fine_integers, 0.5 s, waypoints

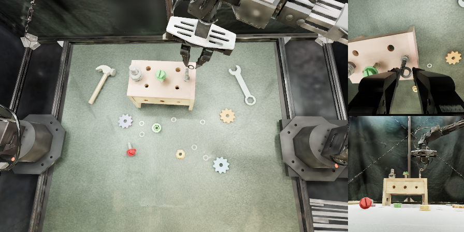R 201 -69 203, -9 14 -99, -23 -97 -12, 18. L 0 335 260, -1 -20 -98, 100 -1 -1, 49. Camera -58 -45 645, 25 5 -97, 2 -100 -5
20063,-6862,20264,-29891,3431,1601,1799,-39,33519,26013,21278,21131,-2215,4860

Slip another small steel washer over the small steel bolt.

20202,-6718,21066,-29650,3329,1424,344,-61,33565,25998,21180,21161,-2257,4938
